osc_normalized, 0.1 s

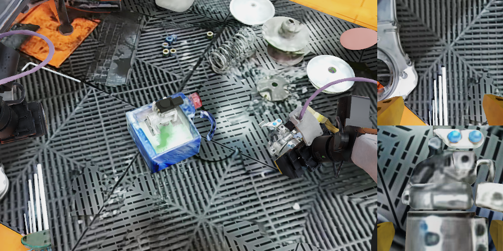R 454 -321 37, 43 36 -83, 63 -78 -1, 86. L 419 269 192, 38 11 -92, 26 -97 -1, 73. Camera 5 -12 854, 54 -7 -84, -4 -100 5

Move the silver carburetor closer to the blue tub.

[0.000, 0.000, 0.000, 0.000, 0.000, 0.000, -0.85, 0.000, 0.000, 0.000, 0.000, 0.000, 0.000, -0.55]
